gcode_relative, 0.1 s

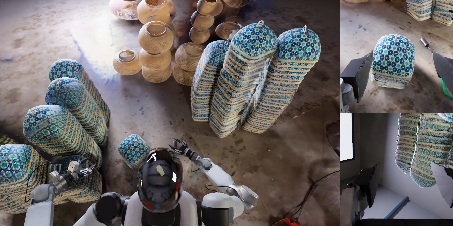R 501 -19 318, 57 82 -1, -82 56 -14, 59. L 276 464 480, 75 -49 -43, -51 -86 10, 70. Camera -92 -34 1604, 55 3 -83, 5 -100 0

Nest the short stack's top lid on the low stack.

T1 G91 G1 X0.0 Y0.0 Z0.0 A0.0 B0.0 C0.0 S60.4
T2 G91 G1 X-17.1 Y16.2 Z8.6 A-2.3 B-0.2 C5.6 S70.2
